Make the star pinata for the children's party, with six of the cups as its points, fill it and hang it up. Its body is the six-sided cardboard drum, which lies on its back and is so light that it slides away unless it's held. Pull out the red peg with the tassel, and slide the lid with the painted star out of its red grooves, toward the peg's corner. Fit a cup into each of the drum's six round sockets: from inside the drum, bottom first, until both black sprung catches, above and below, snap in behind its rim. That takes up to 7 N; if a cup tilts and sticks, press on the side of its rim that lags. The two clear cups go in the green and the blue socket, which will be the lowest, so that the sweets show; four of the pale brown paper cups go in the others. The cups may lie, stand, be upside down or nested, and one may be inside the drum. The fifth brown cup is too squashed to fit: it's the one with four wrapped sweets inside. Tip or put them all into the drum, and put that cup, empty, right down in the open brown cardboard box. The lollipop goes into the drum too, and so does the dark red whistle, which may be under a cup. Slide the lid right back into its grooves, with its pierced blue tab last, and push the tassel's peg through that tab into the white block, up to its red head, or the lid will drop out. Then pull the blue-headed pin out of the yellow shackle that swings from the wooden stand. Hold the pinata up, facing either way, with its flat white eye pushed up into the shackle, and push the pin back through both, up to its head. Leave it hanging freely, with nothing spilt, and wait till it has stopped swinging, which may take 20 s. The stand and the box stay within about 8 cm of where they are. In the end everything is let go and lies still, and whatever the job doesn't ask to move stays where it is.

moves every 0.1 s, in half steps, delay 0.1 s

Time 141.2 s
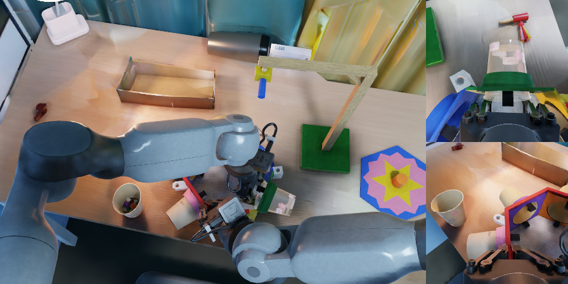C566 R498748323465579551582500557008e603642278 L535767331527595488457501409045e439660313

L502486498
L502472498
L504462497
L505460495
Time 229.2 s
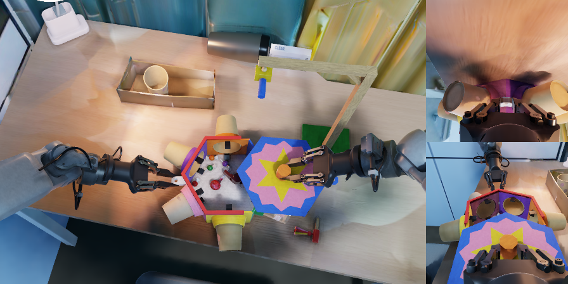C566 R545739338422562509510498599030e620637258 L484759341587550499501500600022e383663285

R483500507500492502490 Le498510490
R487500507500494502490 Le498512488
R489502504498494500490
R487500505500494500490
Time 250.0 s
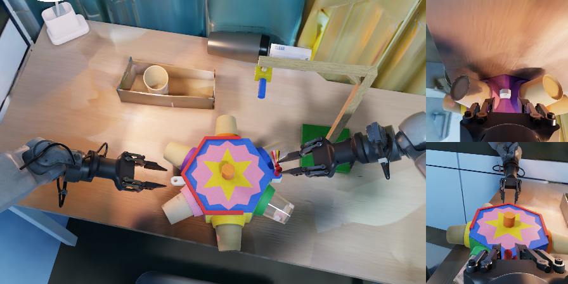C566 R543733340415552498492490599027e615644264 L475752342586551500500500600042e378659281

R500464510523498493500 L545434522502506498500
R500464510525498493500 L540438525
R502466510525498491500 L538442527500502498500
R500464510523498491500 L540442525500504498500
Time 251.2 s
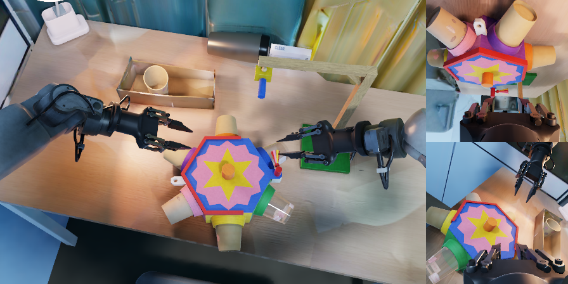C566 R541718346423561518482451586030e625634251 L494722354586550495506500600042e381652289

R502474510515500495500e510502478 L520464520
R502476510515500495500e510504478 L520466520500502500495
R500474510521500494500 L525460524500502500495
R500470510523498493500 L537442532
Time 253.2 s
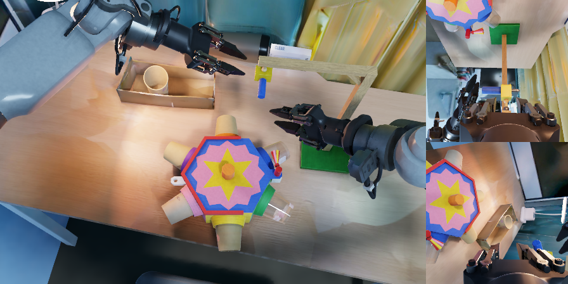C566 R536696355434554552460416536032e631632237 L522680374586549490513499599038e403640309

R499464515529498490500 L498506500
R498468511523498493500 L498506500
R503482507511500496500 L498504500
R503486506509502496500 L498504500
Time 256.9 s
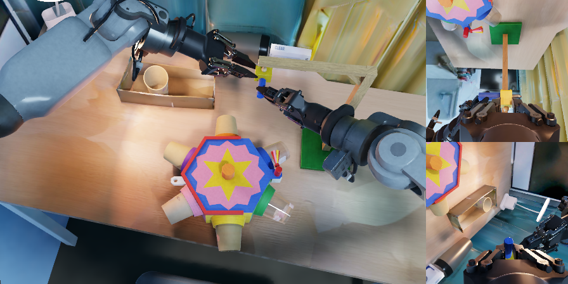C566 R529688365437541566450414506016e629633242 L529685373586549489513500599021e408642311

R495504464
R493504453
R493504453
R495506452
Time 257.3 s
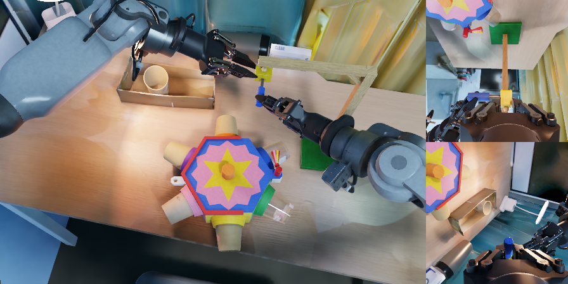C566 R528688359437541566450414506016e630633238 L529685373586549489513500599021e408642311

R495506452
R498506470 L500500500500500502517
R500506488 L500500500500500502517
R502504498 L502498500500500500514
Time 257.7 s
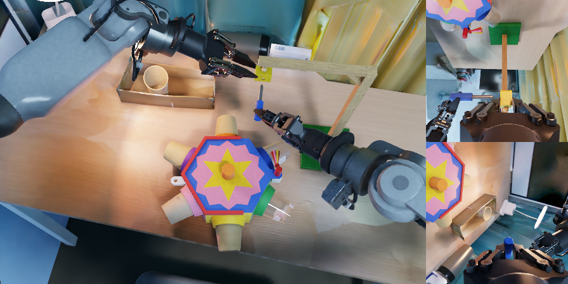C566 R527688352437541566450414506016e632633233 L529686374586550489513500599027e408642311

R500504498 L502496498
L502496498
L501496496
L503496495
L475486495498496500500
L446476494496490503500
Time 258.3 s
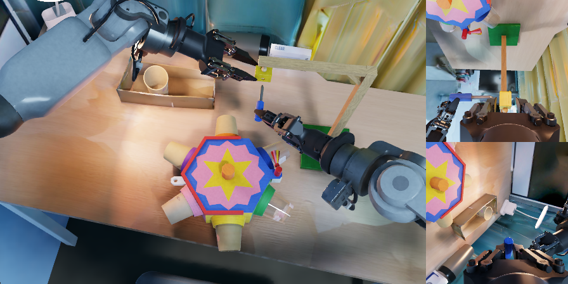C566 R527688352437542566450414506016e632633233 L528686374586550490512500599036e406642310

L455478499498490502500
L488500482496484503500
L504526467491472508500
L501538455490470510506
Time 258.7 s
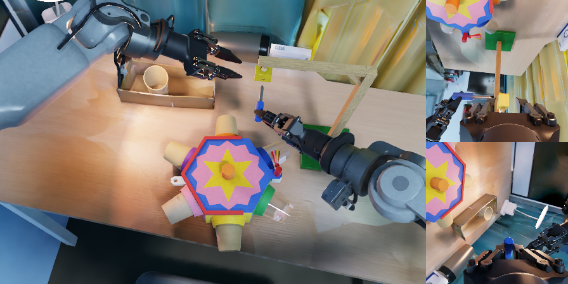C566 R527688352437542566450414506016e632633233 L520686374585553501497503600036e397641305

L507534452489472508506
L507532454489470508507
L505534454491470508500
L505534454491470508505e480504483
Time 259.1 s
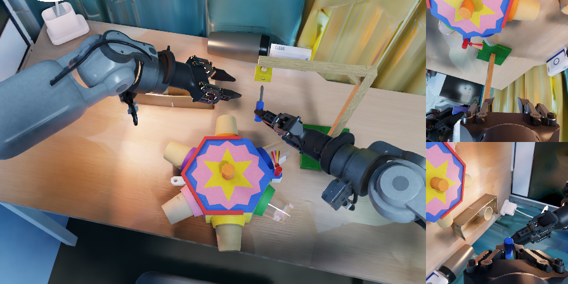C566 R527688352437542566450414506016e632633233 L519694369578560519471508595043e390644300

L503536455489470508500e490500492
L501536455490470510500
L504538456489468508500
L506538456489468508505
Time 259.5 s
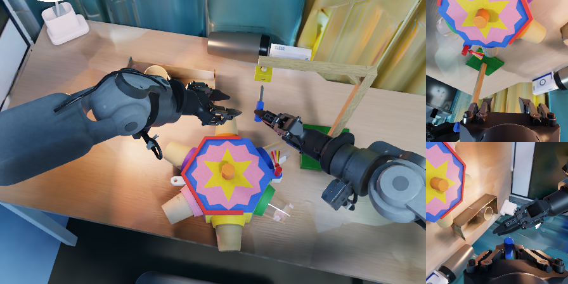C566 R527688352437542566450414506016e632633233 L517703363566567534446511583047e388647298

L508536456489470508505e521502516
L506534458491470508505e527494523
L503536463492470510500
L504538460490470510500
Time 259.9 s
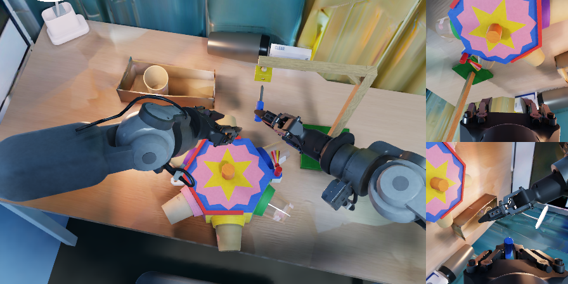C566 R527688352437542566450414506016e632633233 L516711357551574544425512566053e392650300

L504540460489468508500
L504538460489468508500
L505538462489468508500
L505538464491468508500
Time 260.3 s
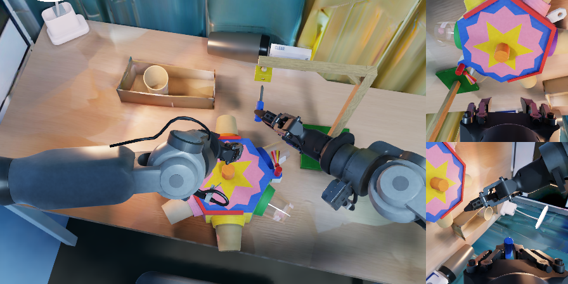C566 R527688352437542566450414506016e632633233 L515719350532580550411509544053e402656304

L504540467489466508500
L504526479493482505500e540498519
L503520485494484503500e536486519
L496520489495478505500
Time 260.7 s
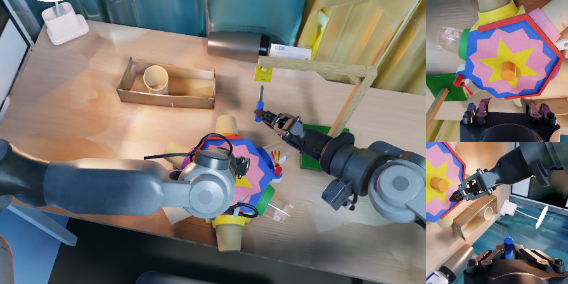C566 R527688352437542566450414506016e632633233 L515726344518585550403506525053e413660308

L502524481495480505500
L502516489496488503500e530482517
L502514489496492503500e527468521
L500508498499490504500
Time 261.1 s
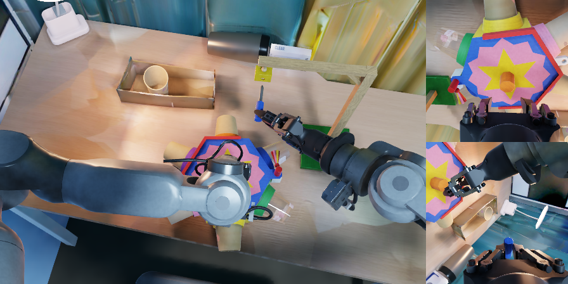C566 R527688352437542566450414506016e632633233 L515730341509587549401504513053e420659310

L503512493497490505500
L501510494498492502500e525472515
L501510494498492500500e522462518
L500506500498494502500
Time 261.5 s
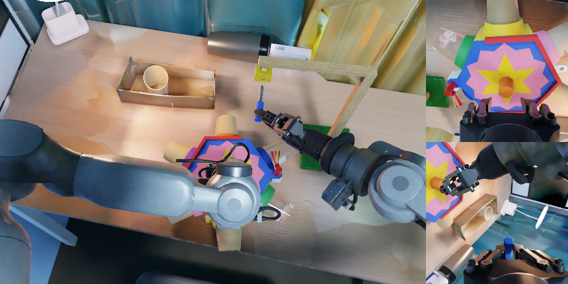C566 R527688352437542566450414506016e632633233 L514732339504588548400501505053e425655313

L504506497498494502500
L501508496498492502500e525466513
L503506495e519466513
L502496508
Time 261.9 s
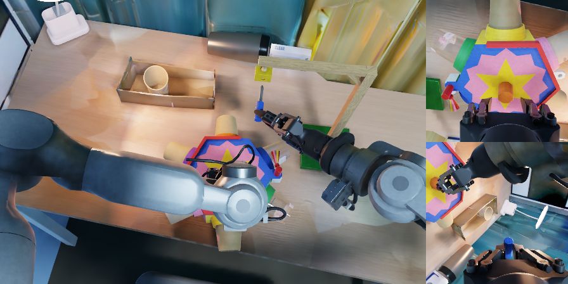C566 R527688352437542566450414506016e632633233 L514734338500588547400500500053e428651315

L503498504
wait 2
L502520508
L501542514
L496552511e513494504
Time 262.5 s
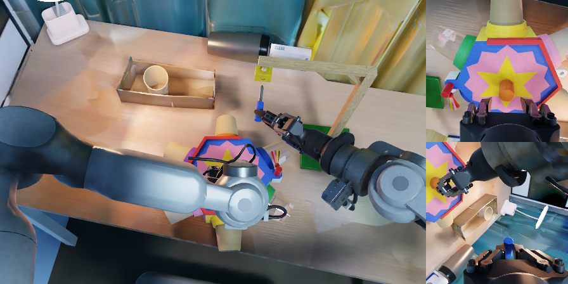C566 R527688352437542566450414506016e632633233 L514736340500588548400500500053e430650316

L500548508e518486507
L500522512502500500460
L499506506500500500460
L502500502500500500460
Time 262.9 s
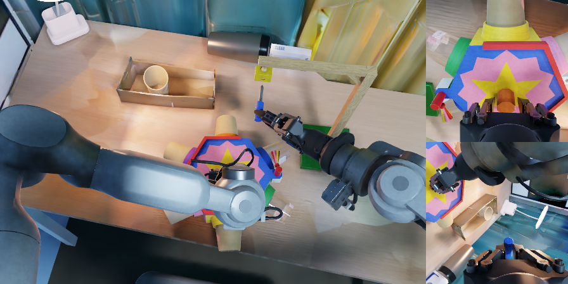C566 R527688352437542566450414506016e632633233 L514744341500588547400500500036e432650316

L500500502500500500471
L500500502500500500471
L500500500500500500471
L502472502500508500490
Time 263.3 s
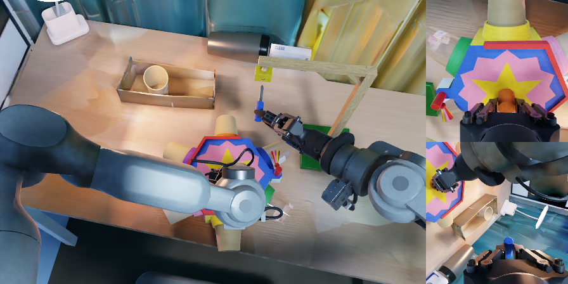C566 R527688352437542566450414506016e632633233 L514744341500588547400500500029e431649316

L504446501500518500490
L513450502502528498490
L518468499501536496490e473442505
L512486498500540498490e472444503
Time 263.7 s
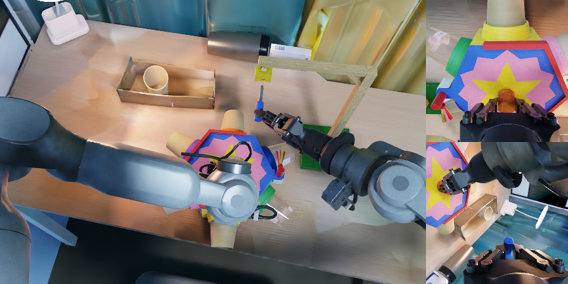C566 R527688352437542566450414506016e632633233 L515737341507588547401500516029e427643317

L506488501500540500490
L508492500502540500490
L510494498502540500490
L510496498500538500490
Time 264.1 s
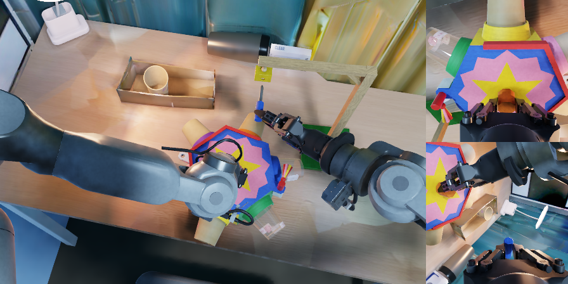C566 R527688352437542566450414506016e632633233 L517736341521588543410500544029e421635316

L508494500500538500490
L509494502502538500490
L509494502502538500490
L508492500503536504490
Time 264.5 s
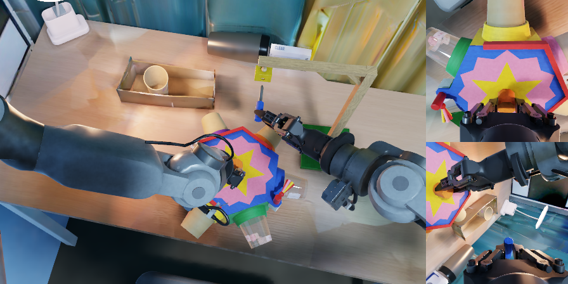C566 R527688352437542566450414506016e632633233 L520735340532588535427500568029e416630315

L507490505507536505490
L512486500511536504490
L510486498511534506490
L511482492516534507490
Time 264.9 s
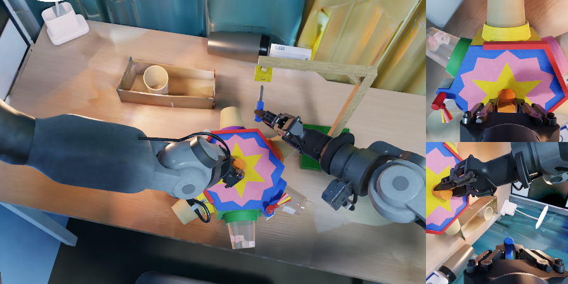C566 R527688352437542566450414506016e632633233 L521734340538588530448493585029e415625315

L512480489518534509490
L511480486520532508490e523458504
L512478488524530508490e523458504
L509480486525530505490
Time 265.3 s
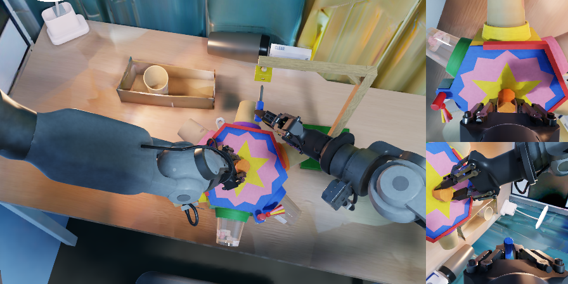C566 R527688352437542566450414506016e632633233 L523731339540585534470477593029e418619315

L508482486525530505490
L504484489525530503490
L504482491525530503490
L502486491525528503490
